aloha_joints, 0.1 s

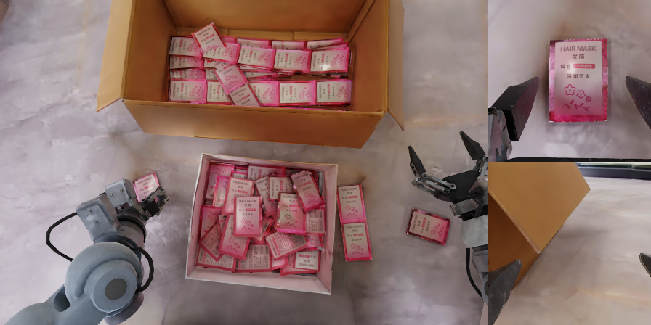R joints -80 72 40 66 15 27 -31, 429 -346 128, 94 25 -25, 27 -96 2, 101. L joints 74 -55 8 -95 -74 11 -54, 320 258 37, 41 17 -90, 39 -92 1, 75. Camera 302 1 713, 14 4 -99, 1 -100 -4
[1.291, -0.957, 0.132, -1.663, -1.290, 0.192, -0.935, 0.74, -1.401, 1.248, 0.700, 1.150, 0.271, 0.472, -0.547, 1.00]

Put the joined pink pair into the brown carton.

[1.280, -0.967, 0.151, -1.592, -1.267, 0.180, -0.879, 0.75, -1.401, 1.248, 0.700, 1.150, 0.271, 0.472, -0.547, 1.00]
